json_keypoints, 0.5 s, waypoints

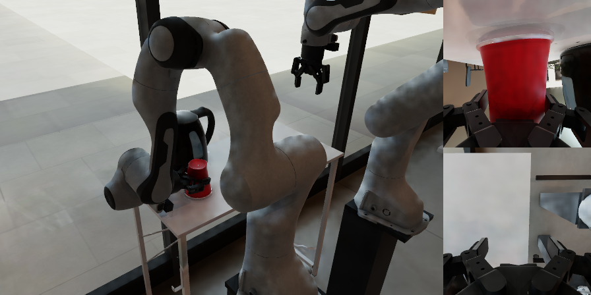R 331 -248 313, 0 2 -100, -100 1 0, 85. L 419 159 75, 8 -98 -20, 99 6 11, 74. Camera -414 709 739, 69 -53 -49, -61 -79 0
{"right": {"points": [331.9, -250.7, 433.1, 383.9, -248.3, 312.9, 279.0, -247.8, 313.3]}, "left": {"points": [409.0, 275.8, 99.5, 465.6, 161.5, 80.3, 372.2, 155.8, 70.0]}}

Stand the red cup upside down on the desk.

{"left": {"points": [408.5, 274.9, 102.2, 465.2, 160.9, 82.7, 372.0, 155.0, 72.3]}}
